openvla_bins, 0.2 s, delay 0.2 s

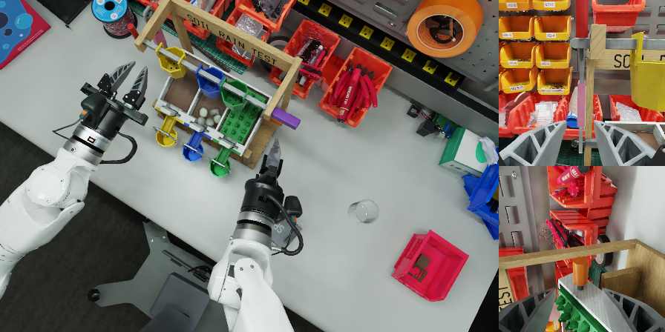R 45 -34 759, 23 -85 46, -16 44 88, 39. L -234 -203 750, 50 -85 17, 87 49 -9, 23. Camera 921, 0 -18 -98

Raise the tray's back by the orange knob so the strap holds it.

done
